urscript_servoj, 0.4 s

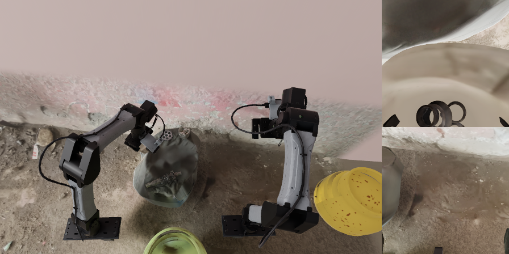R joints -12 77 97 -85 -6 -10, 270 -350 554, 43 1 -90, 0 -100 -1, 98. L joints -30 113 91 -68 -8 92, 338 147 342, 7 12 -99, -86 51 0, 69. Camera -149 -49 1232, 54 -3 -84, -2 -100 3
servoj([-0.2132, 1.3412, 1.6948, -1.4838, -0.1004, -0.1832]) # right
rq_move(0) # right
servoj([-0.5149, 1.9752, 1.5968, -1.1858, -0.1383, 1.5973]) # left
rq_move(76) # left

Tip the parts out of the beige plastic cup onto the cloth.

servoj([-0.7377, 2.0425, 1.5718, -1.1092, -0.4683, 1.5622]) # left
rq_move(90) # left
